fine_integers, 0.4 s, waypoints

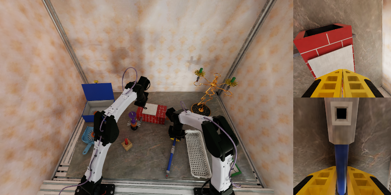R 301 -143 18, -10 -2 -100, -31 -95 5, 14. L 494 74 159, 40 -13 -91, 85 -31 42, 0. Camera -86 24 823, 69 3 -72, 4 -100 -1
30087,-14319,1826,30628,-4863,-1438,1392,49428,7356,15929,22706,15914,3655,0

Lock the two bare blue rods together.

30082,-14314,1826,30559,-4915,-1411,0,51150,8788,13516,21915,17010,2973,0
